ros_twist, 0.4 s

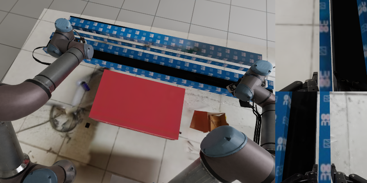R 744 -561 52, 0 -23 -97, -100 -3 0, 29. L 714 557 53, 0 23 -97, 100 2 0, 33. Camera 277 -36 938, 32 9 -94, 28 -96 0

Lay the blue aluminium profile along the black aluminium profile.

right_twist: {linear: {x: -0.013, y: -0.001, z: 0.148}, angular: {x: 0.00, y: 0.00, z: 0.01}}
right_gripper: {position: 0.088}
left_twist: {linear: {x: -0.013, y: -0.001, z: 0.148}, angular: {x: 0.00, y: 0.01, z: 0.00}}
left_gripper: {position: 0.088}
